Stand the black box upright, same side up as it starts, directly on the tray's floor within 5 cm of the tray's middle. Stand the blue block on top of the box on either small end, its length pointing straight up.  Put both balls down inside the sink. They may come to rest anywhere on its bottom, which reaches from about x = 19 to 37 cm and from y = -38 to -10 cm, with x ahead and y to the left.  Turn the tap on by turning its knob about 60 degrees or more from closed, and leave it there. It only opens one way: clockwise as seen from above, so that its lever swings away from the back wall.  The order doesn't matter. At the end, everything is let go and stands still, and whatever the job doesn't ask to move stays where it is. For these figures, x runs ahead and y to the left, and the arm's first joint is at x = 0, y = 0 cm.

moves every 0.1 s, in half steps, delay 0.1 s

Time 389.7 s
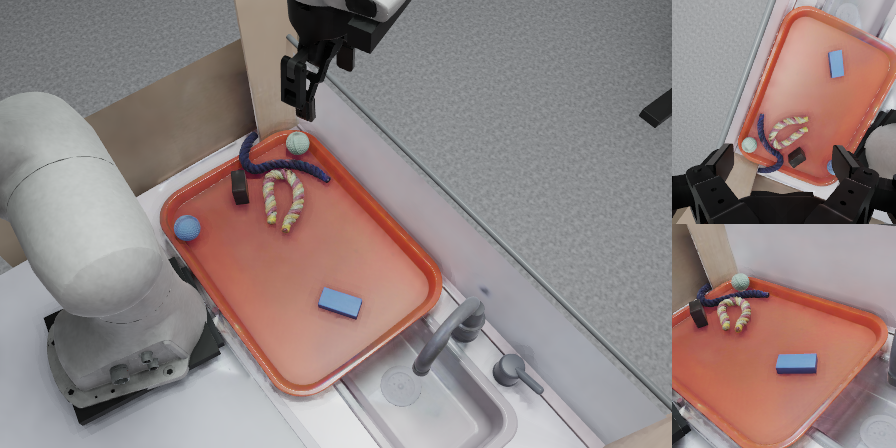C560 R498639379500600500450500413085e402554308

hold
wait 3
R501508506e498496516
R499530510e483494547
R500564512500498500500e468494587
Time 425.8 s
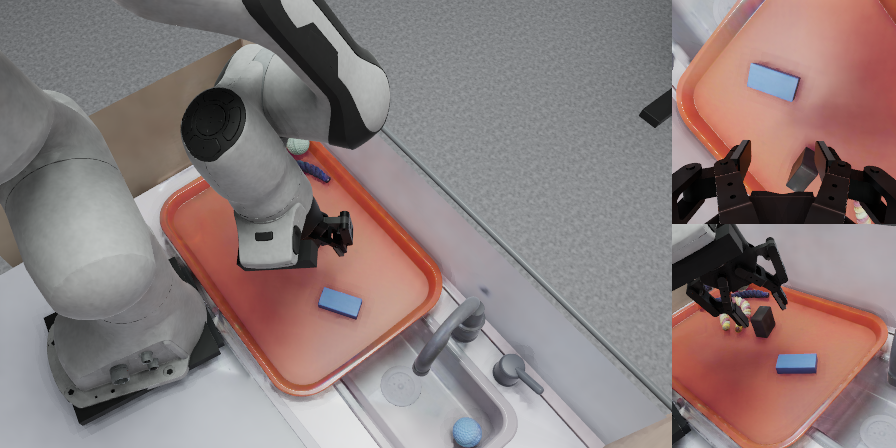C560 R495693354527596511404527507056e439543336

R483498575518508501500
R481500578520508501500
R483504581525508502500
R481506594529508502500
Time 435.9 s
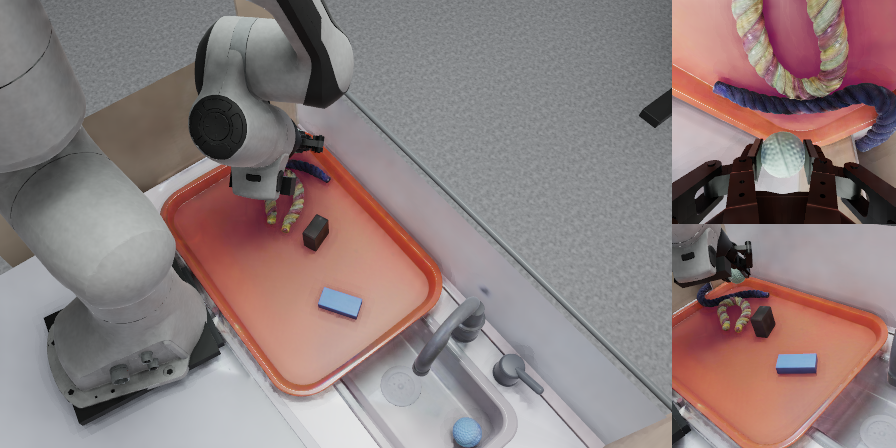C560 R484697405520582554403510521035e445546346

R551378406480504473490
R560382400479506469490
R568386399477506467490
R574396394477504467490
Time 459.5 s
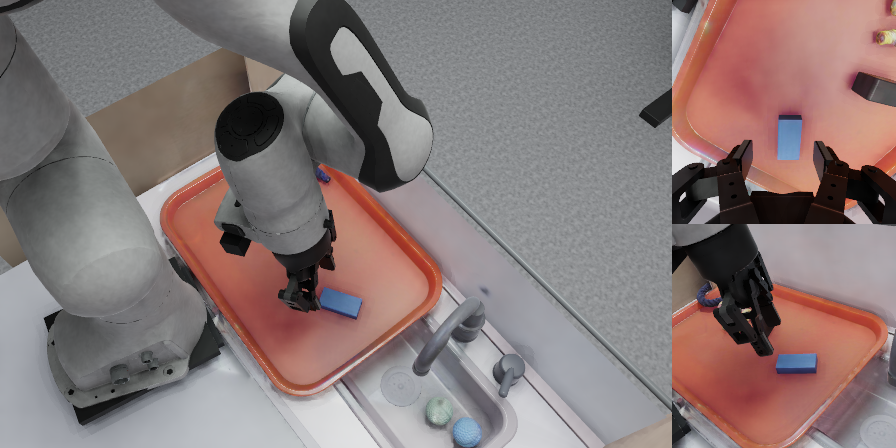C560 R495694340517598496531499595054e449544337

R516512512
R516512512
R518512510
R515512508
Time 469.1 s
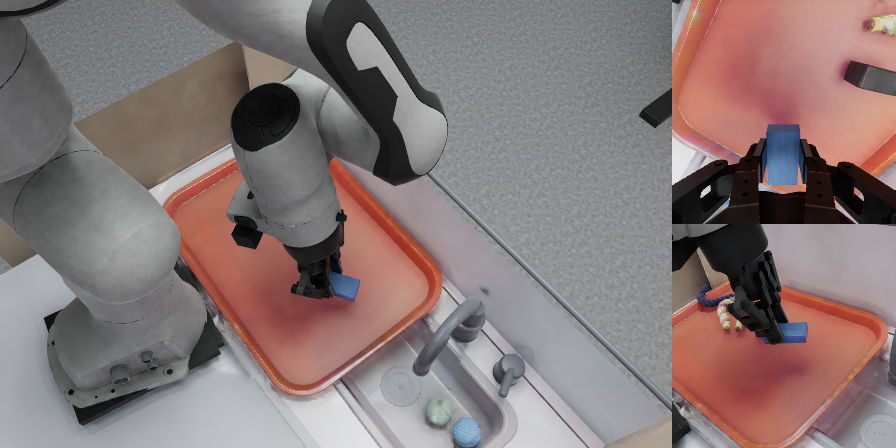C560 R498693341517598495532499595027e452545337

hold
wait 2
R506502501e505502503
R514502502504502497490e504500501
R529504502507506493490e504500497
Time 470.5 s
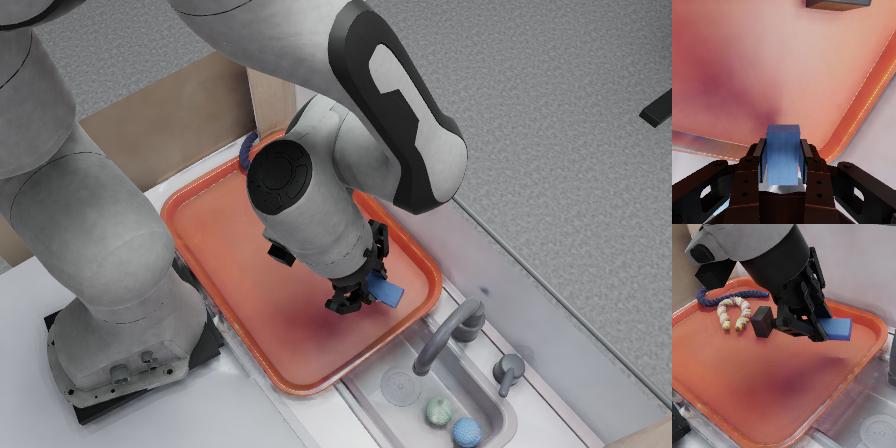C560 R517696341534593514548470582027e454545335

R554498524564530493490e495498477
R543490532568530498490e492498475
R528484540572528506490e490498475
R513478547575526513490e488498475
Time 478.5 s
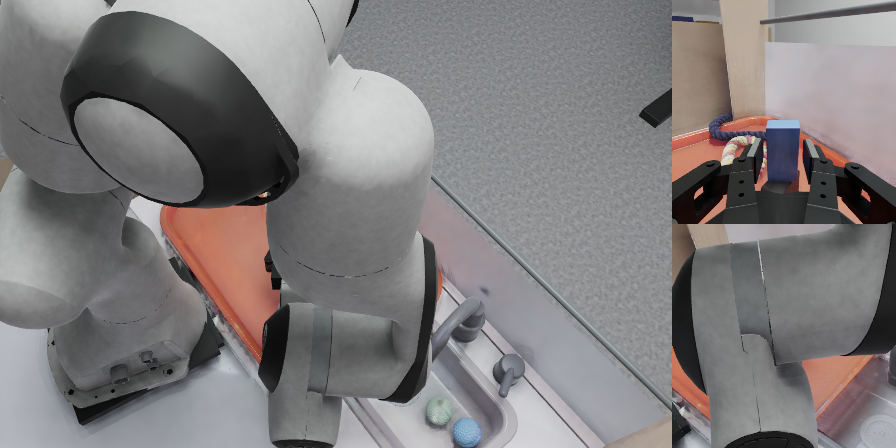C560 R492692367501518598600500499042e487562320

R500490502504500499512
R500488500
R502486500
R502486500
R502488500
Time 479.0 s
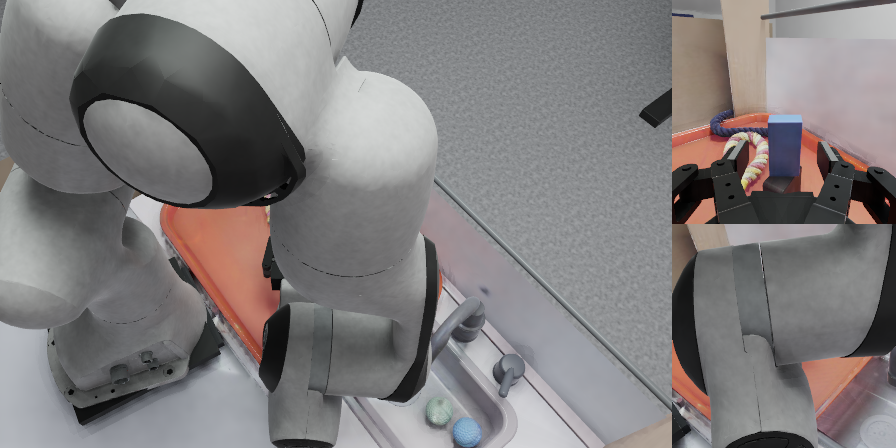C560 R492693367501518598600500499060e487562320

R502490498
R500492498
R499494496
R499490482
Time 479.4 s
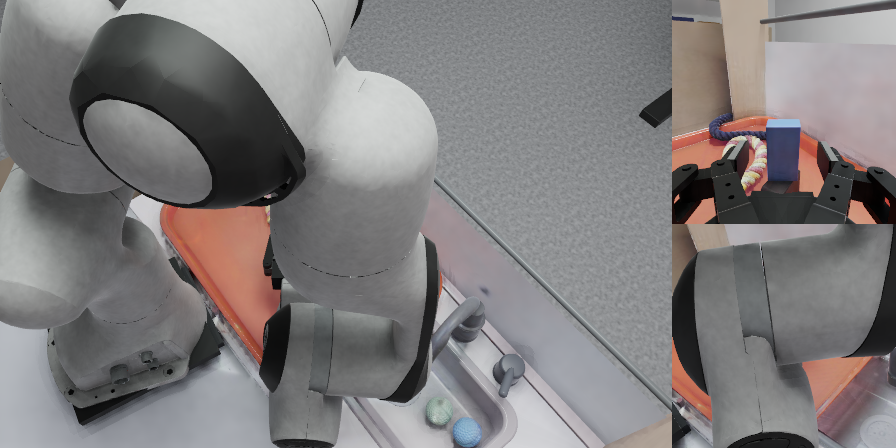C560 R492692368501517598600500499060e487562320

R497486466
R497470452
R500454441
R502436447
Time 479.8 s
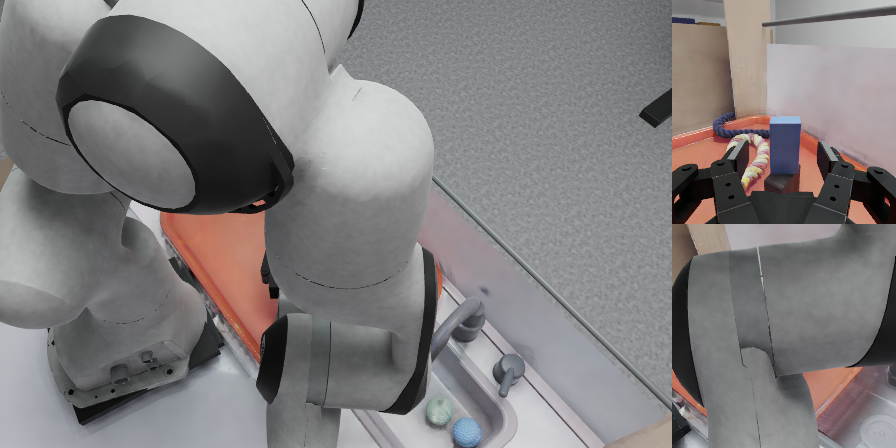C560 R492691363501517599600499499060e486561318

R504424455
R502422471
R498426484
R494446499
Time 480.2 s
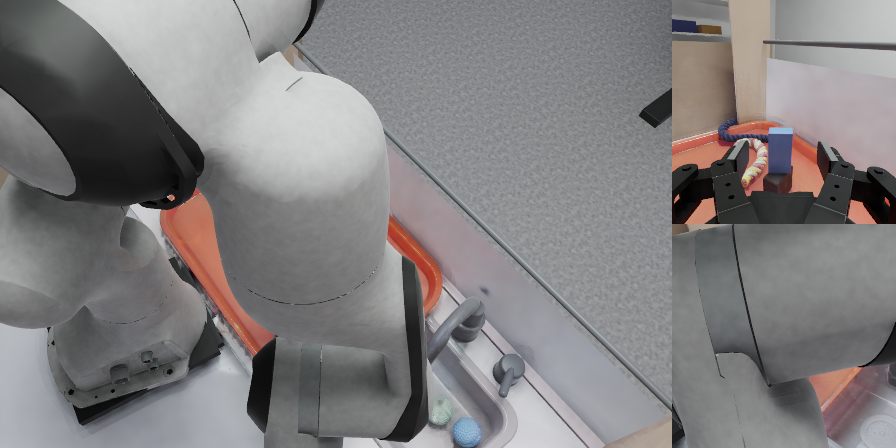C560 R494682355501516599600498499060e477556316

R489464506
R487480508499500506500
R485490506499500508500
R484496504499500508500
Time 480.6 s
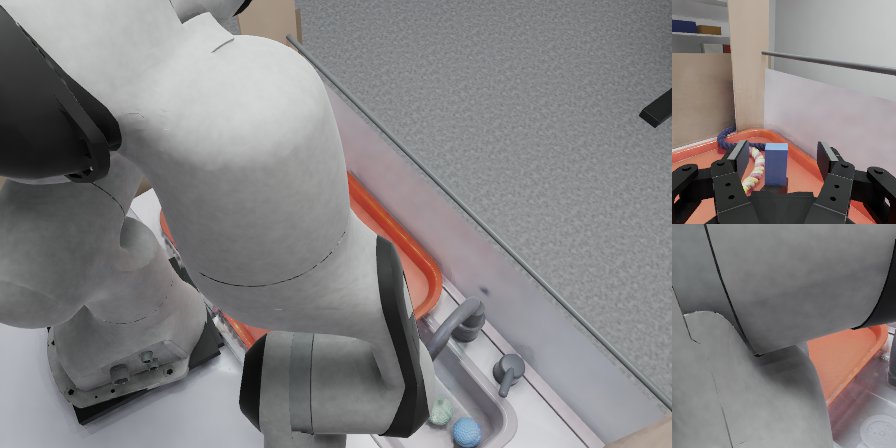C560 R494678355502516599600497499060e471552317

R486496504499500508500
R490496503
R494496501
hold
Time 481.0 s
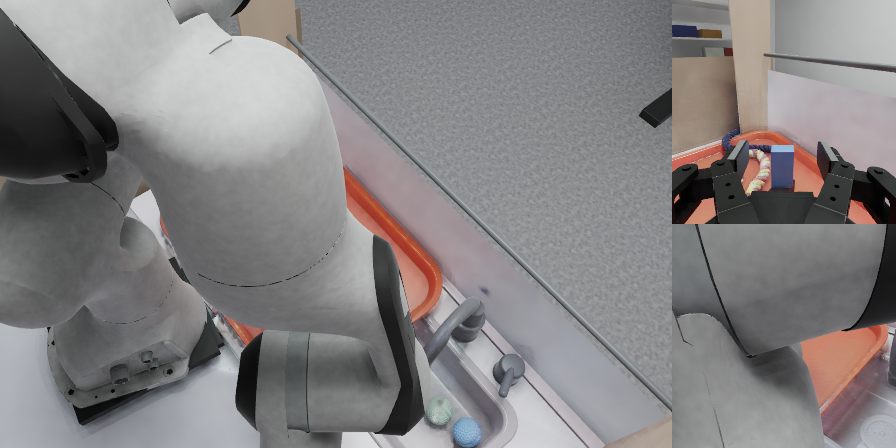C560 R492677356501516599600500499060e470552317

hold
hold
hold
R500504500
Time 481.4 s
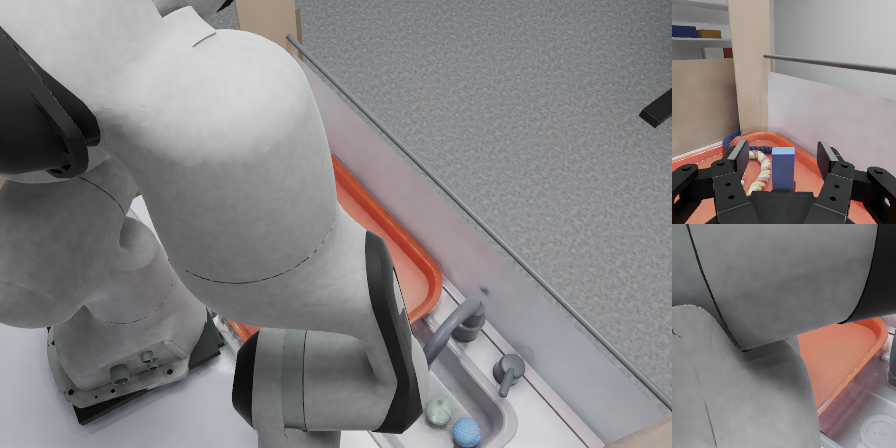C560 R492677356501517599600500499060e469551317

R500504500
hold
hold
hold
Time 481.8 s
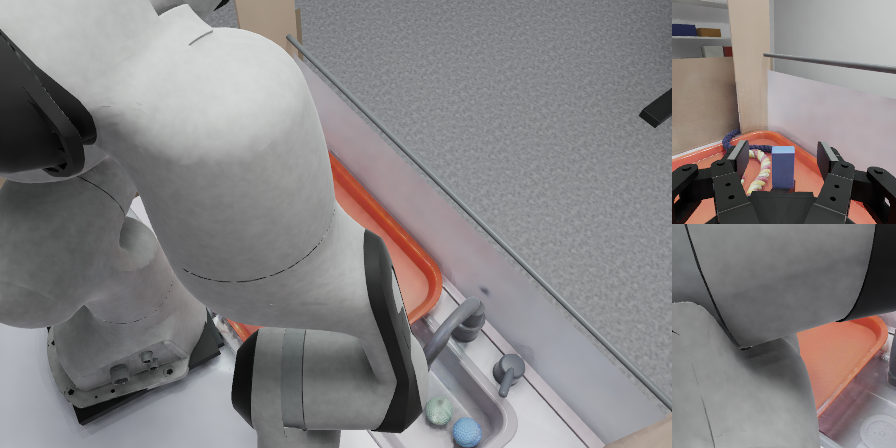C560 R492677356501517599600500499060e468551317

hold
hold
hold
hold
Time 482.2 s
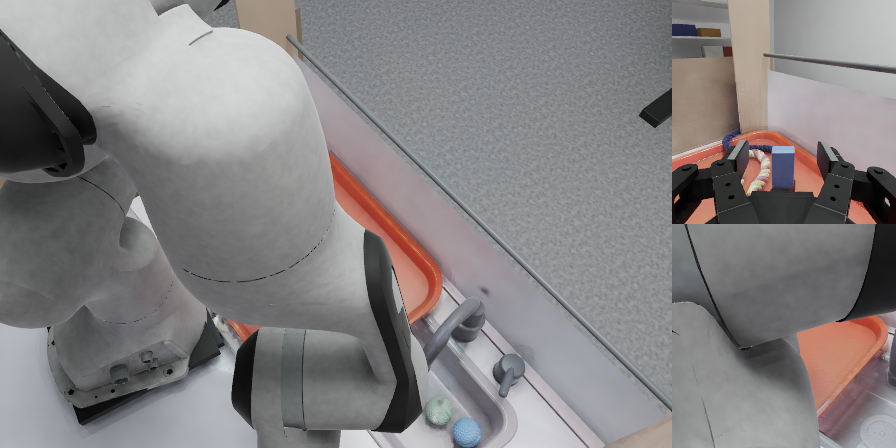C560 R492677356501517599600500499060e468551317

hold
hold
hold
hold
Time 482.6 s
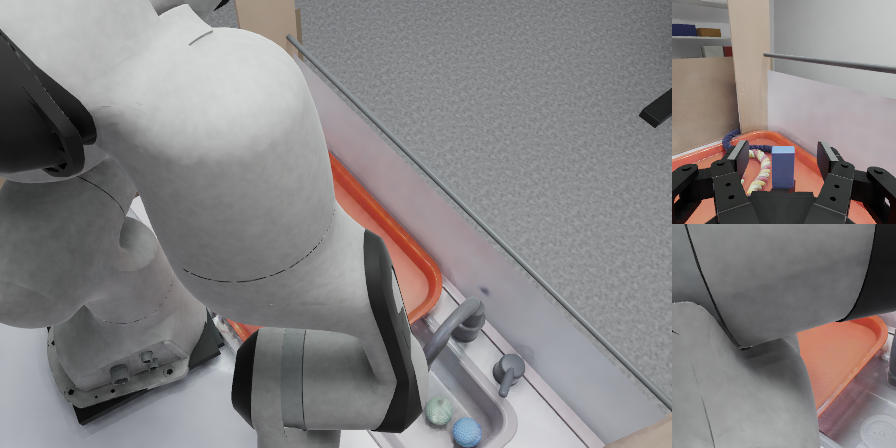C560 R492677356501517599600500499060e468551317

done
